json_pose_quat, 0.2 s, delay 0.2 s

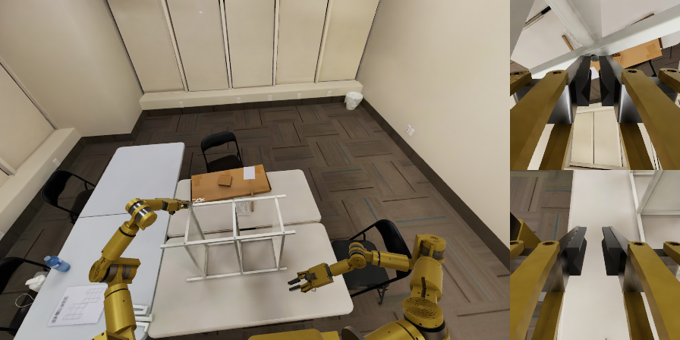R 292 -144 270, 0 71 -70, 100 0 1, 17. L 685 375 529, 57 -29 -77, 45 89 -1, 8. Camera -43 52 1480, 70 -5 -71, -9 -100 -2
{"right": {"position": [0.292, -0.144, 0.270], "rotation": [0.271, -0.649, -0.655, -0.277], "gripper": 0.017}, "left": {"position": [0.685, 0.375, 0.529], "rotation": [0.329, 0.217, 0.916, -0.081], "gripper": 0.008}}

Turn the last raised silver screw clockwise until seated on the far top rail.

{"right": {"gripper": 0.018}, "left": {"gripper": 0.022}}
